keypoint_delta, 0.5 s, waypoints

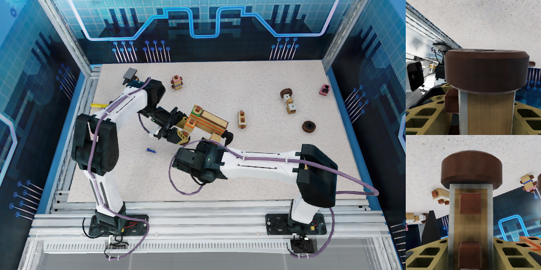R 16 776 403, 10 60 80, -89 -30 33, 31. L -69 773 441, 78 54 -33, 29 16 94, 42. Camera 933, -2 87 49, 100 2 0

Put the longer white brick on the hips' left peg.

R504502511487497503511505495 L500500500496498488504502512
